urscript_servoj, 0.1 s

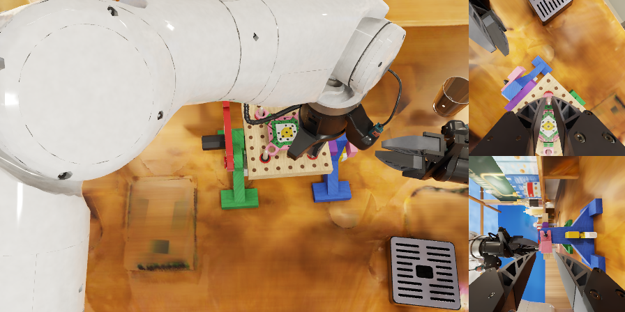R joints -24 -24 -26 -67 119 40 78, 389 -233 127, 24 97 0, 0 0 -100, 35. L joints -31 -99 41 -76 -58 15 -58, 390 -100 158, -2 -3 -100, -74 67 -1, 19. Camera 94 39 784, 42 -1 -91, -4 -100 0
servoj([-0.4238, -0.4213, -0.4622, -1.1614, 2.0694, 0.7006, 1.3671]) # right
rq_move(155) # right
servoj([-0.5451, -1.7321, 0.7149, -1.3345, -1.0154, 0.2685, -1.0150]) # left
rq_move(201) # left

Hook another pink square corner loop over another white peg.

rq_move(153) # right
servoj([-0.5504, -1.7711, 0.7246, -1.3294, -1.0081, 0.3033, -1.0159]) # left
rq_move(255) # left
